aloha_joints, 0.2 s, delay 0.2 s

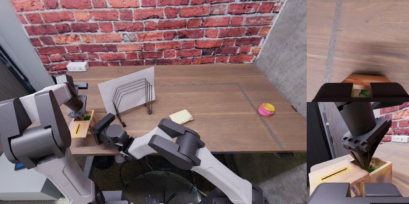R joints 63 148 91 57 5 8, 310 347 43, 52 85 1, 85 -52 -14, 0. L joints 21 105 75 -34 0 16, 372 406 65, 43 16 -89, 11 -99 -12, 2. Camera -73 53 630, 70 -1 -72, -2 -100 -1
[0.365, 1.828, 1.317, -0.588, 0.008, 0.287, 0.02, 1.102, 2.575, 1.590, 1.000, 0.085, 0.134, 0.00]

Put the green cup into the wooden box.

[0.366, 1.823, 1.308, -0.577, 0.011, 0.287, 0.24, 1.102, 2.575, 1.590, 1.000, 0.085, 0.134, 0.00]
